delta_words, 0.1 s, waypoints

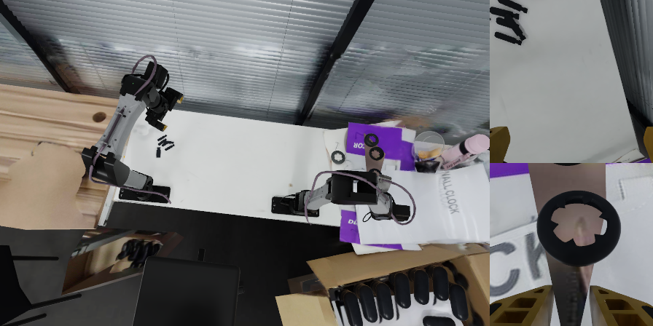R 610 1159 295, 26 66 70, 95 -5 -31, 24. L -203 977 515, 24 95 17, 48 -27 84, 93. Camera 1199, 7 95 32, 100 -7 0

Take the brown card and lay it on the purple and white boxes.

R down 11 away 1 tipaway 2 cw 1 tipleft 2 close 24 L up 1 tipaway 0 open 1
